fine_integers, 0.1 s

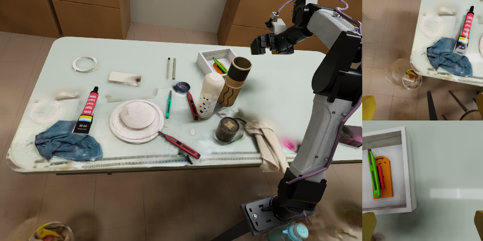R 516 -482 148, 54 7 -84, 0 -100 -8, 94. L 276 346 323, 50 2 -86, 1 -100 -1, 94. Camera -54 94 609, 54 -28 -79, -29 -95 13
51577,-48188,14833,-29423,273,-8600,9359,27648,34562,32318,-30195,-159,-8140,9440

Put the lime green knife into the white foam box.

50758,-48728,16239,-29429,458,-8874,9439,27654,34560,32339,-30190,-156,-8152,9440
